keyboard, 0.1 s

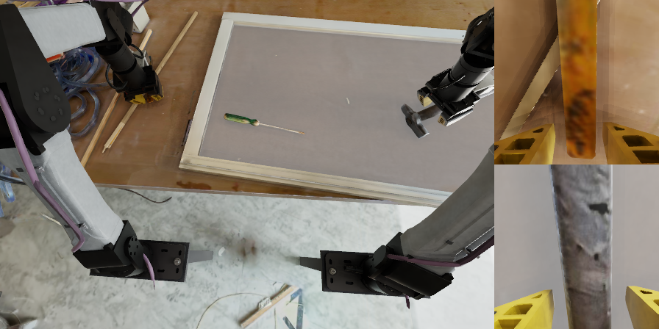R 461 529 341, 23 97 2, 38 -7 -92, 50. L -294 527 402, -1 100 6, 98 0 22, 33. Camera 545, -4 93 35, 100 4 0

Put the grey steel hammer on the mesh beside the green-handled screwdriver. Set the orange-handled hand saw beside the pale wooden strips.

R> a1 r1 w2 i1 j1 x40 L> x33
